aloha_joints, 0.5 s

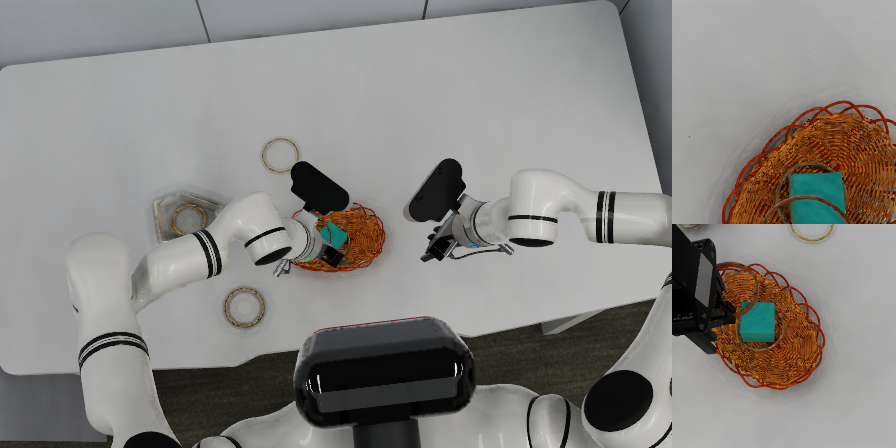R joints 51 69 -151 -108 61 55 31, 310 -146 163, 20 20 -96, 72 -69 1, 8. L joints -62 -99 151 76 -60 -52 -27, 330 29 88, 15 -25 -96, -69 -72 8, 3. Camera 17 49 1366, 27 -3 -96, -12 -99 0
[-1.088, -1.734, 2.637, 1.325, -1.052, -0.900, -0.478, 0.05, 0.898, 1.213, -2.644, -1.893, 1.070, 0.954, 0.540, 0.13]

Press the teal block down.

[-1.103, -1.778, 2.613, 1.204, -1.148, -0.858, -0.353, 0.00, 0.898, 1.213, -2.644, -1.893, 1.070, 0.954, 0.540, 0.12]
